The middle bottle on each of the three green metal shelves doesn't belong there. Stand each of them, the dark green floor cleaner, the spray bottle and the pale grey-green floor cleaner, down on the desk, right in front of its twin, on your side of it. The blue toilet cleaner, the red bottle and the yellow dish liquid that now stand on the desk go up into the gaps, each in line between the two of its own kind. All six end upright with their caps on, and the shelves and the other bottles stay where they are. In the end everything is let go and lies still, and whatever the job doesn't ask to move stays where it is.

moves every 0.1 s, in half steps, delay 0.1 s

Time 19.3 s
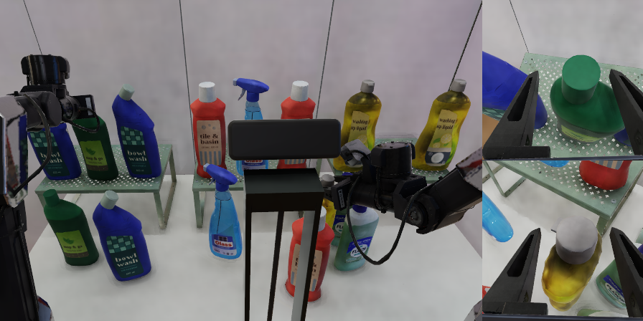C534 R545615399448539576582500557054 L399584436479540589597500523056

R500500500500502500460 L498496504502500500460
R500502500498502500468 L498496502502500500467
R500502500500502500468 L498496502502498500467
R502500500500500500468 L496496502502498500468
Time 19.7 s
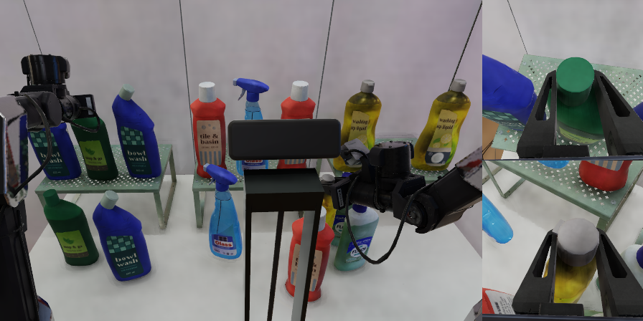C534 R545615400448539576583500556032 L400584436480539590598499522033

L498496502
hold
L498496502
L498498502
L498496502
L498496502
L498498502
hold
L498496502
L498498502
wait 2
L498496502
R496480506508500503490 L498470504510500501490
R493458514516500505490 L500446506518500503490
R493422514516502505490 L501420492516498503490
R493386514516504507490 L506392476514498503490
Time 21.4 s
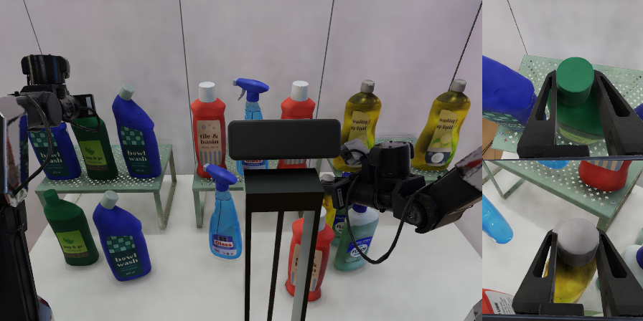C534 R545614400448540576583500556032 L400584437480540590598499522033

R493360514520506507490 L509386462516498503490
R489348517525506510490 L511392457520498503490
R491358515523506510490 L511412455516498501490
R491396509517504509490 L508436468512500501490
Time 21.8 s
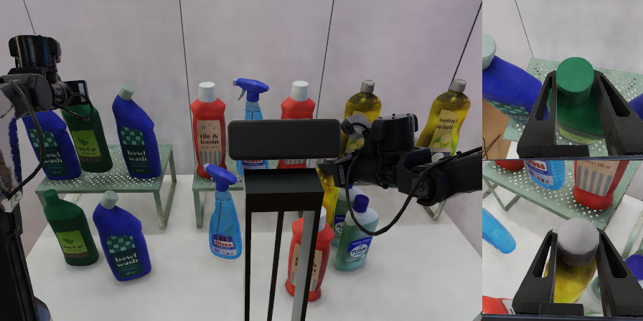C534 R544600401452540578585500553032 L400574431478539590597499524033

R493396510517506509490 L510442469514500503490
R495386510516508507490 L511438461514498503490
R495368510520508507490 L513432453514498501490
R493384508521504509490 L510434467514500501490
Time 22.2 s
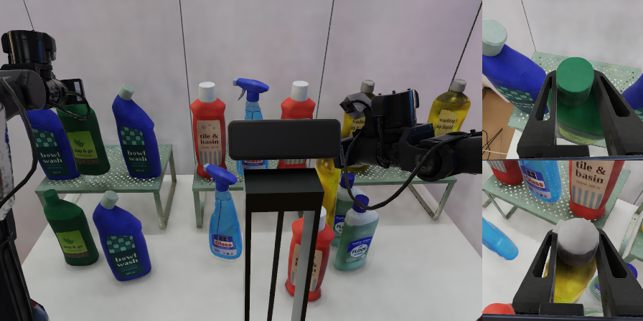C534 R544590402456541580587500549032 L401571425477540589597499525033

R497386508521506509490 L510442465514500503490
R501386508515510509490 L509448459512498503490
R501372510517512509490 L512444449512498503490
R497390508519506509490 L511442463512500501490
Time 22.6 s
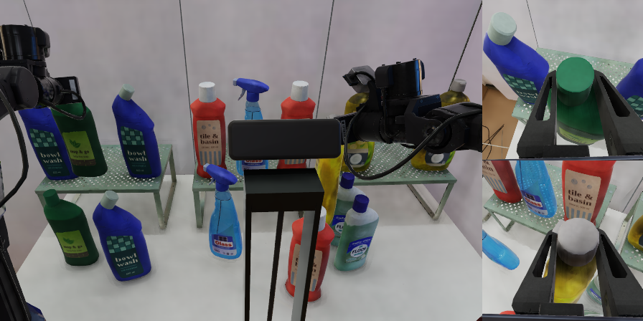C534 R544577404460540582590500543032 L402568418476540588596499527033

R503394508519506509490 L509444462512500501490
R513394511514512507490 L509450459512498501490
R517380515516514507490 L510448449512498501490
R527374518519514509490 L506448436512498503490
